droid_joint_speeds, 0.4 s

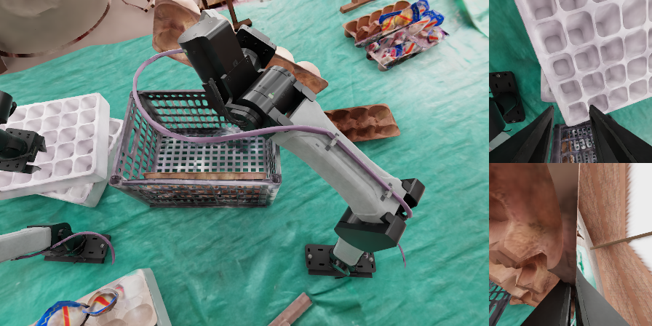R joints 55 106 127 -49 64 -39, 373 -135 463, 96 -20 -21, 11 -44 89, 3. L joints 4 71 71 -82 -11 -83, 209 449 213, 12 19 -97, 99 -5 12, 47. Camera -20 -138 788, 38 4 -92, 5 -100 -2

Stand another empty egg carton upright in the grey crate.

[0.19, 0.19, 0.02, 0.13, 0.09, -0.38, 0.99, 0.14, 0.02, -0.20, -0.01, -0.10, -0.31, 0.49]
